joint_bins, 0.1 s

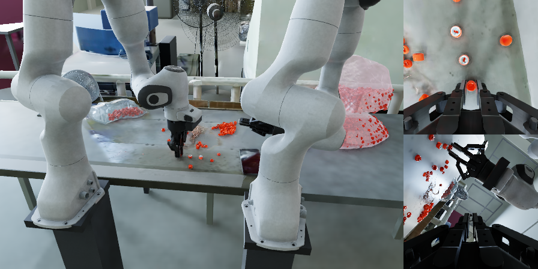R joints -31 21 -2 -159 72 89 10, 296 -220 149, 27 96 1, -55 15 82, 6. L joints -27 14 -15 -157 21 170 -3, 261 24 23, 1 0 -100, -96 27 -1, 14. Camera -701 -175 666, 86 10 -50, 12 -99 0

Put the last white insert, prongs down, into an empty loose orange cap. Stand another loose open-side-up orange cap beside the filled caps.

128 128 128 128 128 128 128 1 128 128 128 128 128 128 128 11
